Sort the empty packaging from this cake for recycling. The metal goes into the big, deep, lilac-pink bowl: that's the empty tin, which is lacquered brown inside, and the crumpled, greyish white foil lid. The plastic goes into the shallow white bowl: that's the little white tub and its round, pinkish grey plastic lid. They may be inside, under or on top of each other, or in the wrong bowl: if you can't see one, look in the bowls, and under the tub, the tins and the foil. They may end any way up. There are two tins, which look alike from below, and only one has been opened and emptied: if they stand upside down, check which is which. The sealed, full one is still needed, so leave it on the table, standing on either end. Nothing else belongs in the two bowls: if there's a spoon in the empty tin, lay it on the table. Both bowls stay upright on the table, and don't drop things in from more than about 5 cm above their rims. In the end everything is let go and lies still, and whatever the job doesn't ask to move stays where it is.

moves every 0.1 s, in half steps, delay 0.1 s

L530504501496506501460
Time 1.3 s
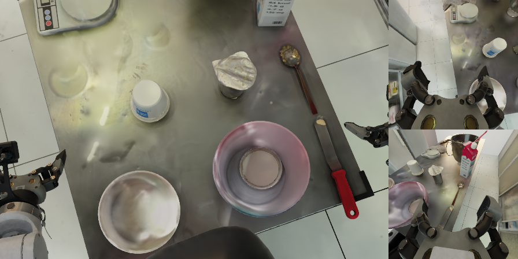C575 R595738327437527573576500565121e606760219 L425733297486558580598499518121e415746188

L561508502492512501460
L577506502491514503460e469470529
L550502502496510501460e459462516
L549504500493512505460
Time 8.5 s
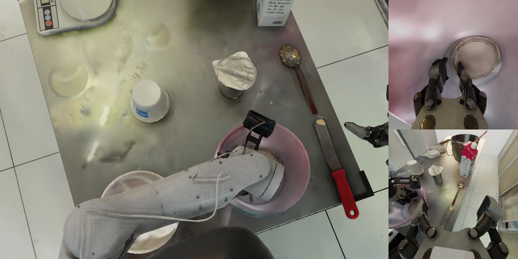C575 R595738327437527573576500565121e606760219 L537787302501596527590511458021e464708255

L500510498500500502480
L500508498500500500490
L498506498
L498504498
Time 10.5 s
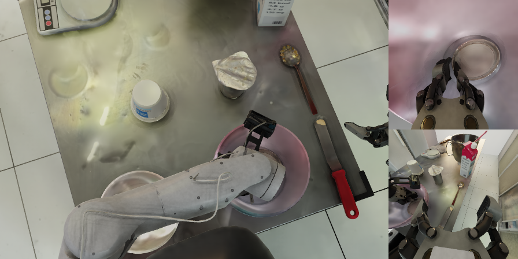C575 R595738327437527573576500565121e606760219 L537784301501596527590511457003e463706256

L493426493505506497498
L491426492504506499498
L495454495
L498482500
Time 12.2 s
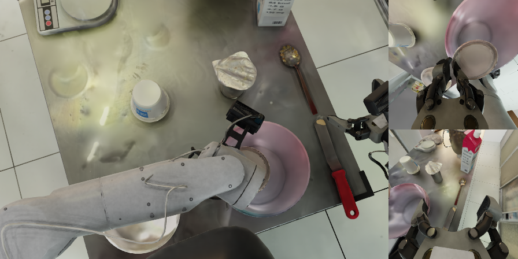C575 R587742331444541572580504560121e612756219 L523748296504596529586511451003e443681255

R435514524482506485500 L434500479e437470474
R435512524484504485500e549466550 L430500481502502502498
R435514524482506485500e557454560 L430500479
R440516523482504483500 L434500479500502500498
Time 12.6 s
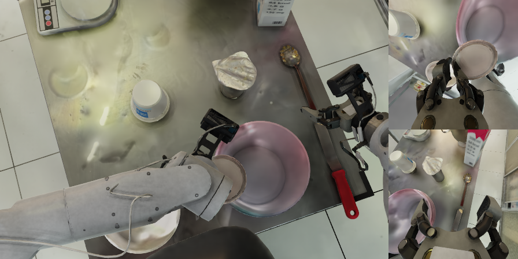C575 R575746336453557567584506554121e618752228 L509748291505596529585511449003e431678250

R437514524482504485500 L434502481502504500498
R439516529482508485500e540436591 L430504479
R443514527484506485500e538426591 L434504479
R449518528485506481500 L436512482500502500498e446494455
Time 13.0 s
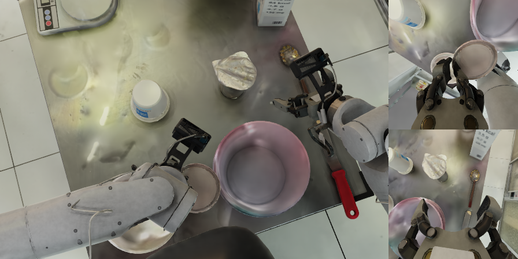C575 R562749340461571559587507549121e624743246 L496749287505596529584512448003e418678242

R446518532482508483500 L434522481e447498451
R444514532484506485500e469460594 L436524480500502500498
R440510533486508488500e458462588 L444534481
R444516534484510485500 L448546482498502500498
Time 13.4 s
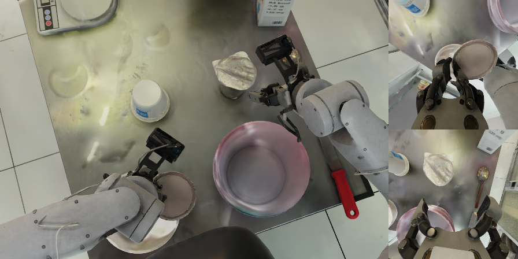C575 R550754344472583549590504544121e620734265 L483753284506595530583512446003e408678233

R442514533484508487500 L450548482498504500498
R444516532484508487500e457420578 L456552485
R450520533482510483500 L460560485
R452518537486510484500 L464560484498502500498
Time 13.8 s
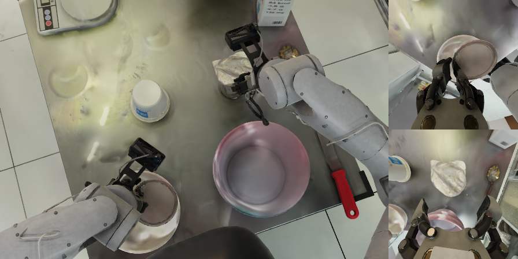C575 R538757348483591536592502538121e610723281 L474762282506595530582512444003e402682226

R470510522493506491500 L468560487
R496506510 L474556488
R508510503e512474502 L477550490498502500498e490532484
R510514502e514472502 L481538493e492530487
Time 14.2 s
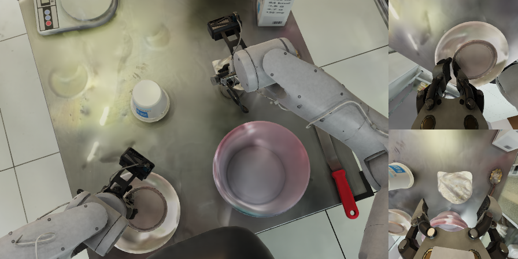C575 R531758351488594532593500536121e603715288 L468774279507595529581512443003e399687222

R516508515 L488532496
R512508512 L496528499
R507510505 L498524498
R504506503e512468502 L498520498
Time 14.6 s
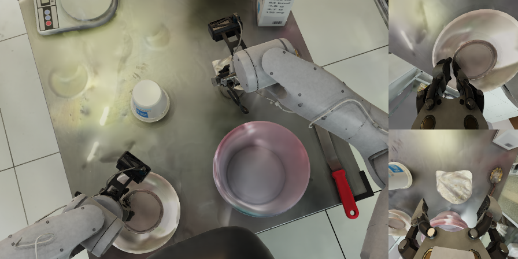C575 R533758351489594533594499535121e604711288 L466780279507595529581511442003e398691221

R502504500e512464504 L498516500
R509496508 L498514500
L500512500
L500514498
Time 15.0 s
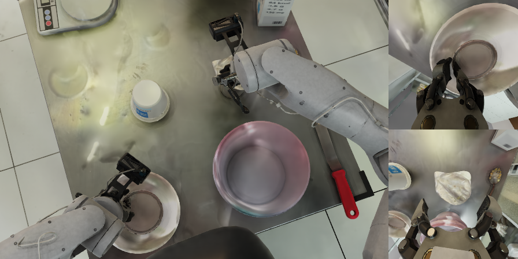C575 R533759352489594533594498535121e605708289 L465783279507595529581511443003e398692221

Re506470503 L500512498
Re506472503 L500508500
R506496503
hold
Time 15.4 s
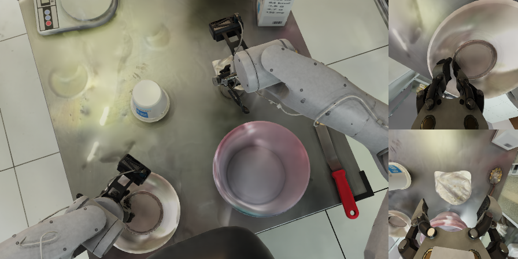C575 R533759352489594533594499535121e606705289 L465785278507596529581511442003e398693221

R498502498
R498502498
hold
hold
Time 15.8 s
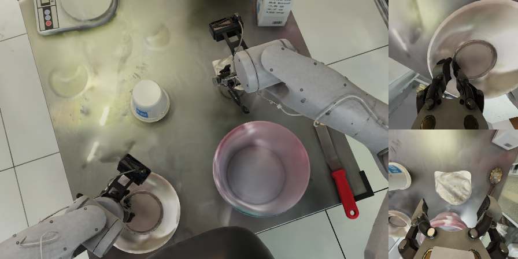C575 R533759352489594533594499535121e606705289 L465785279507595529581511442003e398693221

hold
hold
hold
R497524508 L500494500500500500540
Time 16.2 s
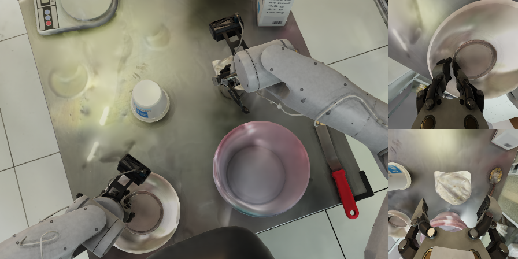C575 R533759352489594533594499535121e606705289 L465785279507595529581511442003e398693221

R495546517 L500488500500500500540
R494554513 L501460504500500500540
R494546509 L503434509500502498540
R492542509 L504420515501504496540
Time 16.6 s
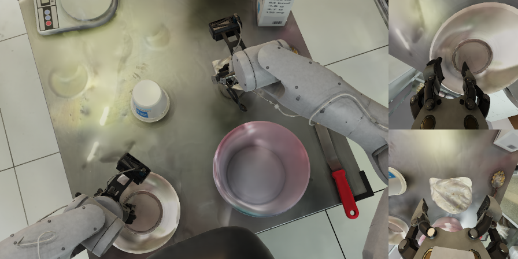C575 R533766355489594534594499534121e604708289 L466780279508596528581511442050e398691221

R495528503 L500450510500502498540
R496514497 L503454519502502498540
R496504497e499488504 L506444523500502498535
R496502497e499486504 L506428537503502496520
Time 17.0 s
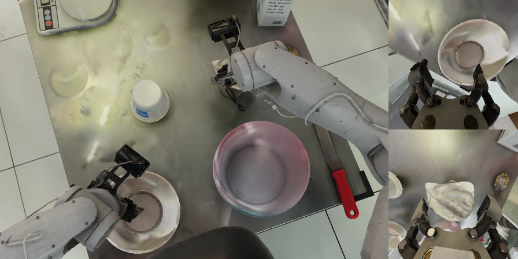C575 R532770356489594533594499534121e603709289 L466769281510596527580509440106e398687220

L508442550501504496508e510496516
L510454562e516504527
L514462565501502496500
L516474567501504494500
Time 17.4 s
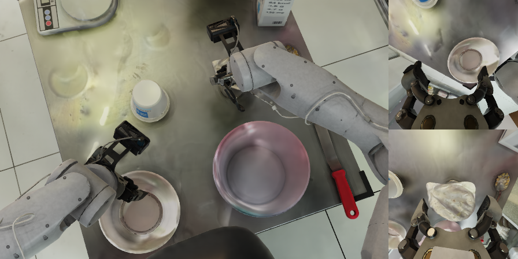C575 R532770356489594533594499535121e603708290 L468759291513595527579507439120e400685224

L513486571
L515490573501500496500
L509494542
L507496544
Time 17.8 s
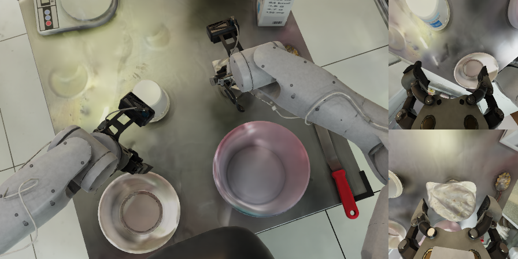C575 R532770356489594533594499535121e603708290 L471756305516595527578505437120e406685232

L513496559498504498500
Re500486502 L517492572
Re500486502 L509494542
L509498542501500496500
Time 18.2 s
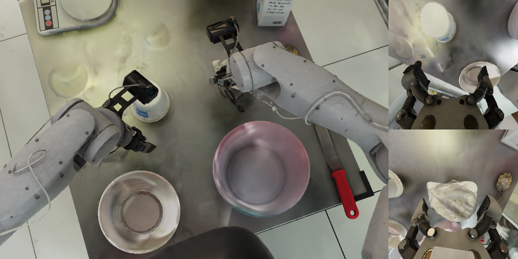C575 R532770356489594533594499535121e603707290 L473755317517595527577504436120e413686239

L511502558499502496500
L512500565
L509498542500500498500
L507506532500502498500e524518516
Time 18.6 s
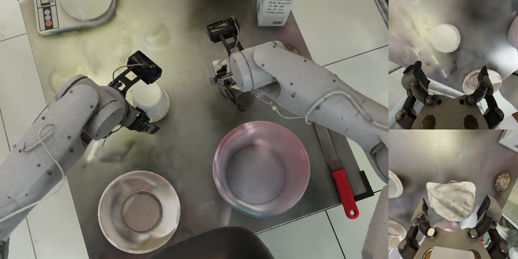C575 R532770356489594533594499535121e603706290 L475755327519595527576503435120e419687244

L507514532
L508516528
L504512523498500498500
L503508519
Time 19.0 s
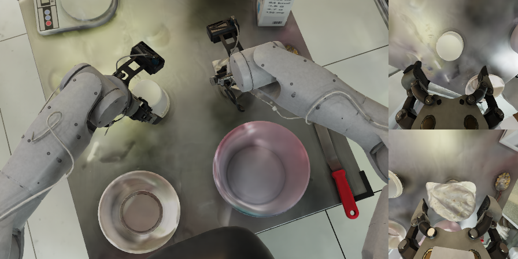C575 R532770356489594533594499535121e603706290 L476758333520594526575502434120e425690248

L504508515
L504506513500502498500
L502506511
L500504510
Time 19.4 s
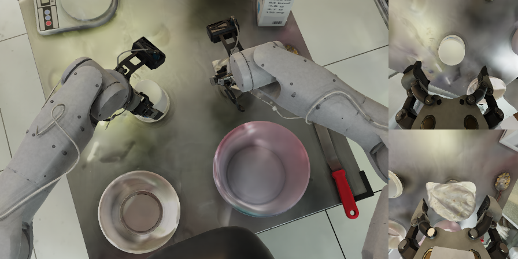C575 R532770356489594533594499535121e603706290 L477759336521594526575501434120e428691250

L502504511
L502504511
L501504504
Re500490502
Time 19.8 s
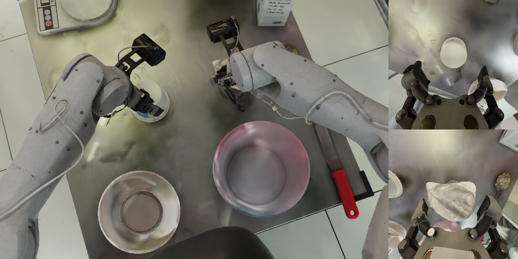C575 R532770356489594533594499535121e603706290 L477760338521594526575501434120e430692251

Re500490502
hold
hold
hold
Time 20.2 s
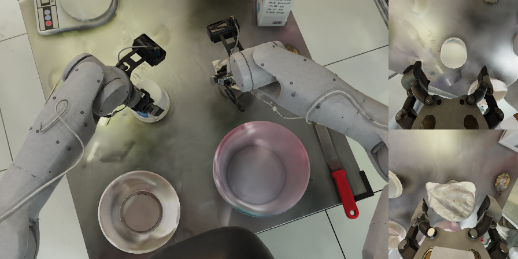C575 R532770356489594533594499535121e603705290 L477760338521594526575501434120e430692251

hold
hold
hold
hold
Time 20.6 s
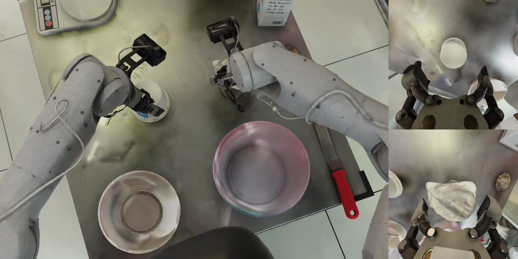C575 R532770356489594533594499535121e603705290 L477760337521594526575501434120e430692251

hold
R500500500500500500467 L505518505
R500500500500500500467 L511534508
R500500500500500500478 L513538506
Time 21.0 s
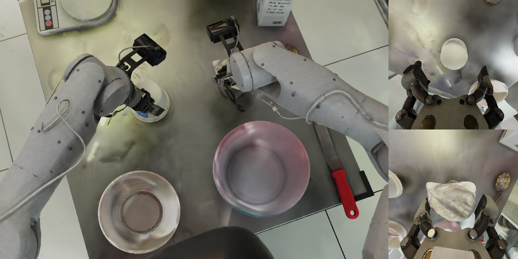C575 R532770356489594533594499535107e603705290 L477762338521594526575501434120e430693251

R500502500500500500486 L508520503
R500500500500500500486 L503516505
R500500500498500500486 L505516505
L506520503
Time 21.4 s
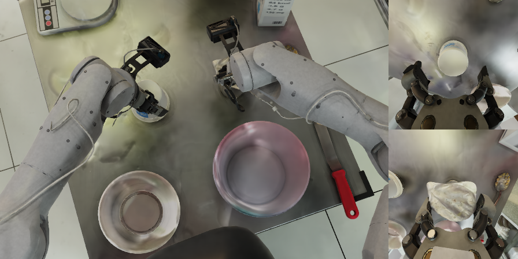C575 R532770356489594533594499534103e603705290 L479767339521594526575501434120e433695252

L506514503
R496500497 L504512503
R496500497 L506512503
L504512503
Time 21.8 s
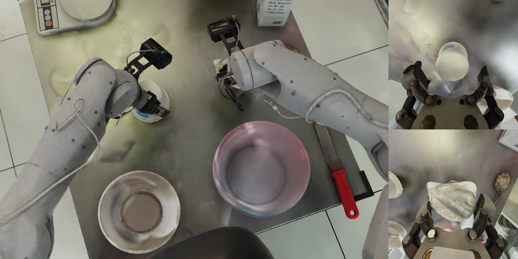C575 R532770356489594532594499534103e603705290 L480770340521594526575501434120e435697252

L504512503
L504508503
L502504502
hold
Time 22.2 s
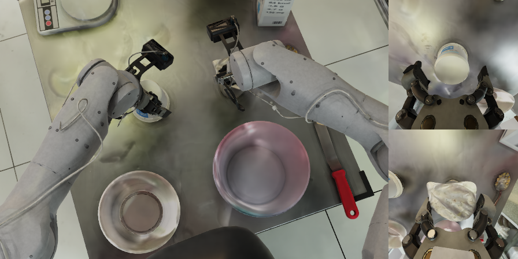C575 R532770356489594532594499535103e603705290 L481772340521594526575501434120e436698253

hold
hold
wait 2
L500500500500500498460
L500500500500500498460
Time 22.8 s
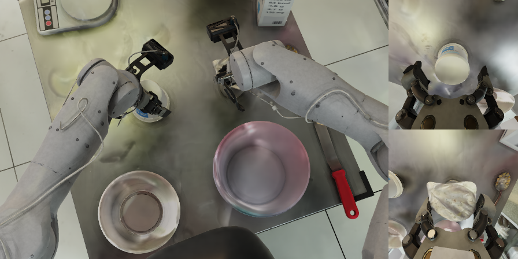C575 R532770356489594532594499535103e603705290 L481772340522594526575501434109e436698253

L500500500500500500460
L502498500500500500460
L502498498500500500460
L500498500500500500460
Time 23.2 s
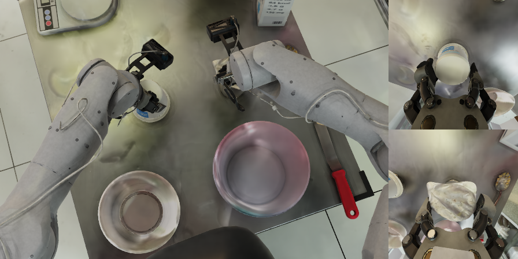C575 R532770356489594532594499535103e603704290 L481772340522594526575501434079e436698253

L500498500500500500460
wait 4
R501474494500484502490 L500474500
R502446486500468502490 L500450500
R511446480502470500490 L502430502502504500490
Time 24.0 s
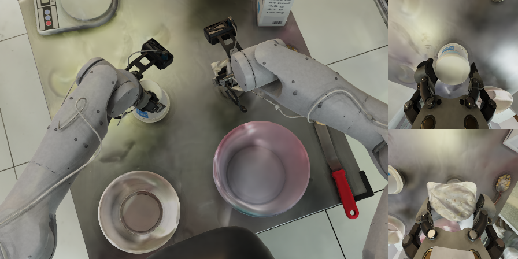C575 R531767354486594530590500543103e604703290 L480769340522594525575501434079e436696253

R510462473504476501490 L500428502502506500490
R511476469502478500490 L502432502500506498490
R509484481500486500490 L500454502500504500490
R509488481500490502490 L498464500502504500490
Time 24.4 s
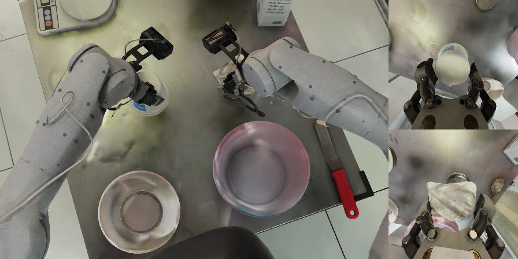C575 R533761348481594528581499559103e610700287 L481756340523594525573501432079e434690253

R508492477502488502490 L501466496
R509492479502490500490 L501466496500504500490
R506494485502492500490 L501472496
R506494489500494500490 L500478498500504500490
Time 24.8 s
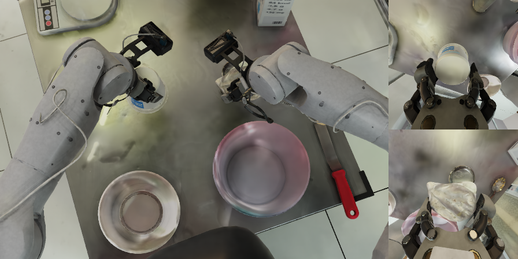C575 R534760343478594526575500566103e614699285 L480749339523594524571501430079e433687252

R506494491500496500490e511484494 L500482498
R503494492502496500490e511482494 L500486498
R505496495502496500490 L500486498
R505496493500496500490 L500488498500502500490
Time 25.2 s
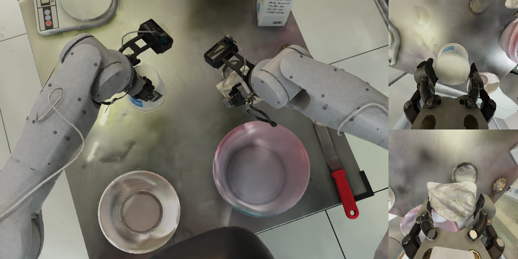C575 R534759341477594525573500568103e615698285 L480746339523594524570501429079e433686252

R505496493500496500490 L500488500
R505498495 L500490500
R504500499 L500494500
Le498488498
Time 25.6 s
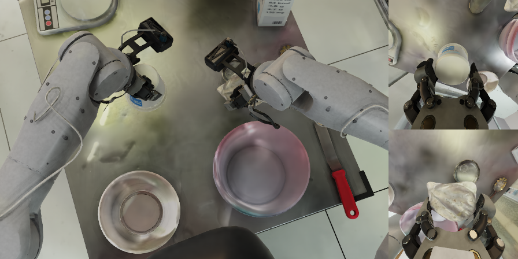C575 R534759340477594524571500570103e616697284 L481744339524594524570501428079e433685252

Le498490498
hold
hold
hold
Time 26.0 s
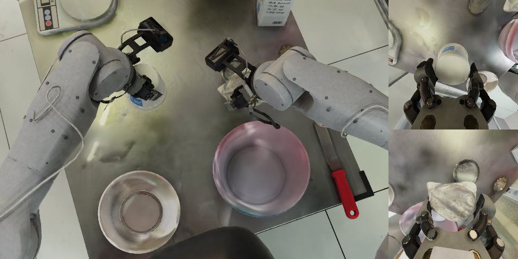C575 R535759340477594524571500570103e617697283 L481743338524594524570501428079e432684251

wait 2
R505494470500484500490 L498498489502500486490
R511488441500470500490 L497496479502498472490
R512490453500478500490 L493498483501498478490
R512488453502478502490 L497498481501498478490
R512484439500470502490 L504496474503498470490
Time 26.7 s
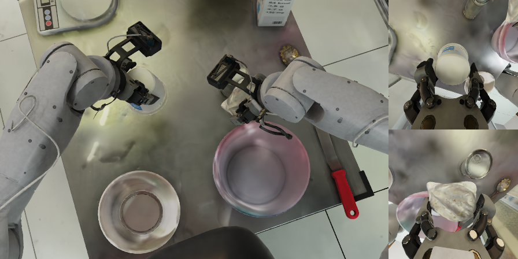C575 R536757331473594520559500581103e622697280 L480743335537589526570492429079e424686248

R512488453500478500490 L493500481500496478490
R513488456502478500490 L495500481500498478490
R514486439502470500490 L504494476503498470490
R511488455500480500490 L495498481501496478490
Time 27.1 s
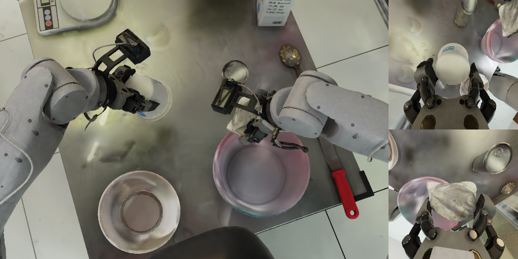C575 R538755319469594514542500591103e627697275 L480742331552581528568480429079e416690242

R511488455500478500490 L495500479500498476490
R512488439500468500490 L502494476503498468490
R511492457500478500490 L493502483501496480490
R510500465500478500490 L495500479500498478490
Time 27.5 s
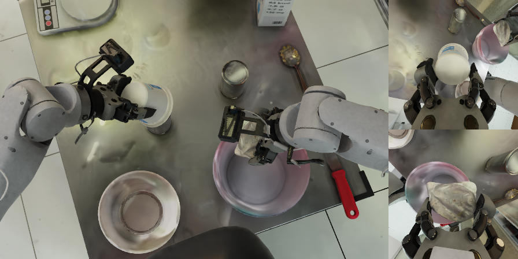C575 R540754308467594508524500597103e632696269 L479741327565569530565469430079e409695235

R509508455500468500490 L502492474501498468490
R510532451500474500490 L492500474501494468490
R511554455500486500490 L494500475501496468490e478544460
R510548461498492500490 L497500479500498476490e486536471
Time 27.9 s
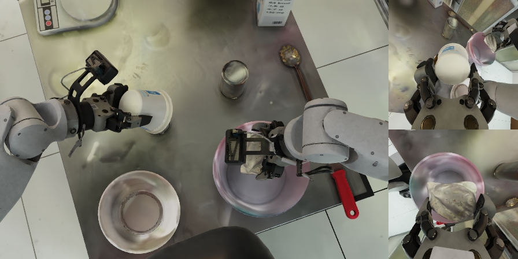C575 R542759299465594503505499600103e635697265 L479739322579551532557456431079e404701228

R508554477 L497500483499496480490
R504568490 L499494482501498478490
R504578490 L495498481502498476490
R503552492 L496502489500498486490
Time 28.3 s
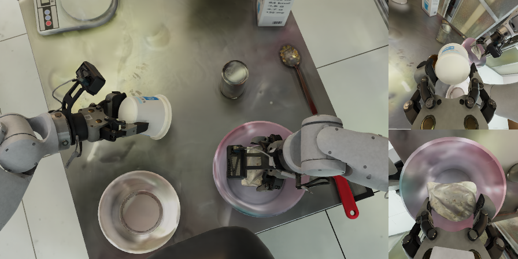C575 R542771296465594502503499600103e636699264 L478738318586538534550448431079e401707222

R503552494 L497500483501498480490
R500562500 L500492478503496470490
R501552494 L495504483499496480490
R501540494 L497502479500498478490
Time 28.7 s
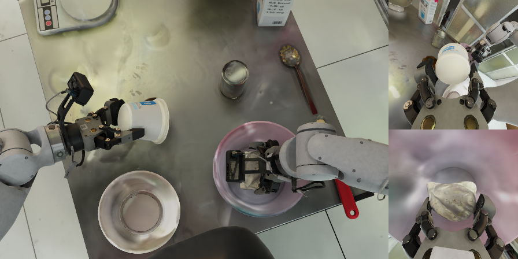C575 R543781296466594501503500600103e635701265 L477738315590525536544442431079e400711217

R500538500 L496492475501496468490
R500526498 L493502470500496464490
R500510498 L493500470502496464490e507550467
L494500475501496468490e509550469
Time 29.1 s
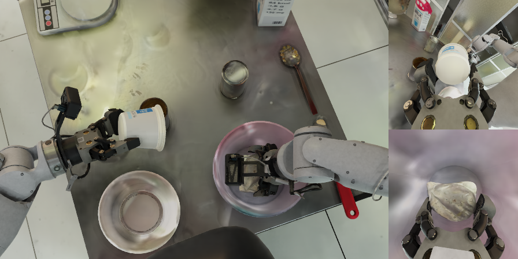C575 R543785296466594501503500600103e634703266 L477736310592504538531435431079e399715213

L495500479500496472490
L497498483500498476490
L500500490500498486490
L499502494500498490490
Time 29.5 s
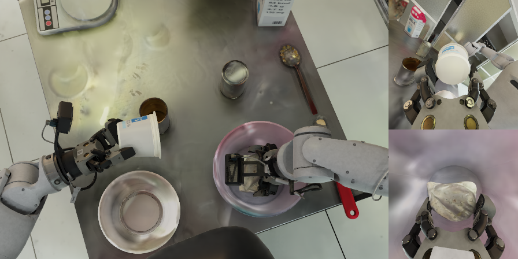C575 R543785296466594501503500600103e634703266 L476735306591486540520431430079e401723208

L497498491500498488490
L498498489500498486490e515534482
L498498488501498484490e517540480
L498498489501498482490
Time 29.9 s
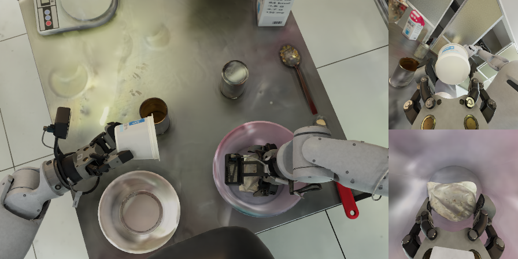C575 R543785296466594501503500600103e634703266 L475735304588477541514430430079e402726206

L499500494500500490490
hold
hold
hold
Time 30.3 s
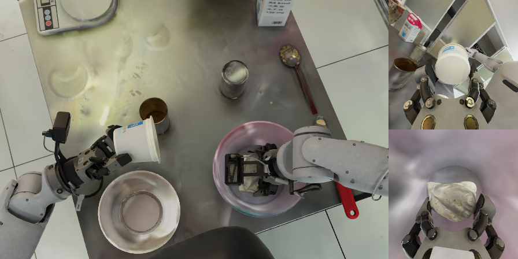C575 R543785296466594501503500600103e634703266 L475735303587473541511429430079e403729204

R500500500500500500514 L502514490499502516490
R500500500500500500511 L503524480499504532490
R504470501500500502508 L500520478499504534490
R506440499499500504500 L501514480500504528490
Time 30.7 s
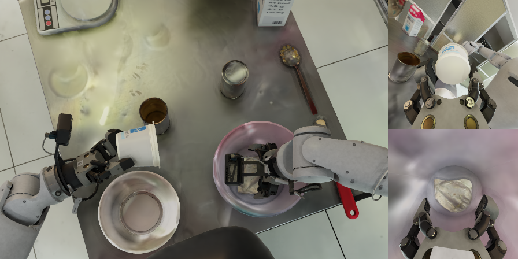C575 R543785295466594500503501600113e634702265 L475738301591486540520431431079e401726203

R509422506503502507500 L503516480500504526490e493494483
R502422512505502507500 L503516480500504526490e495496483
R496422515503502507500 L501514482500504524490
R491424517503502509500 L501516482500504524490
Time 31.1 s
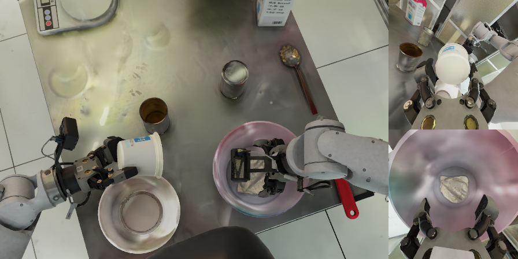C575 R543771295462593500504501600113e637700262 L476742297593505537531435430079e399723199

R474438526505502509500 L501514482500504524490
R458450536505504509500 L501516480500504526490
R450456537503502509500 L501516482500504526490
R445470538501500506500 L501514482500504524490
